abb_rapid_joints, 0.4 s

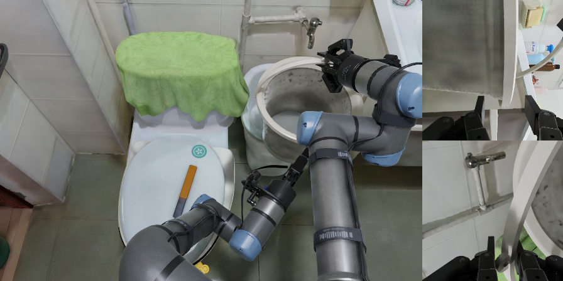R joints -96 -101 -88 -27 113 88, 716 -326 857, 78 32 -54, -58 4 -81, 21. L joints -126 -124 -111 57 91 -90, 510 -301 697, 82 -58 3, -3 0 100, 45. Camera 113 -49 1523, 47 1 -88, 2 -100 0
T_ROB_R: MoveAbsJ [-95.7,-100.6,-88.2,-26.8,113.1,88.4], vmax, fine, tool0;
T_ROB_R: g_MoveTo 20.6;
T_ROB_L: MoveAbsJ [-126.0,-124.4,-111.3,57.2,90.7,-90.0], vmax, fine, tool0;
T_ROB_L: g_MoveTo 45.3;

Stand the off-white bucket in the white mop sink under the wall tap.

T_ROB_R: MoveAbsJ [-95.6,-99.8,-89.6,-24.8,113.2,88.4], vmax, fine, tool0;
T_ROB_R: g_MoveTo 0.3;
T_ROB_L: MoveAbsJ [-125.9,-126.0,-108.2,55.7,90.7,-90.0], vmax, fine, tool0;
T_ROB_L: g_MoveTo 45.4;
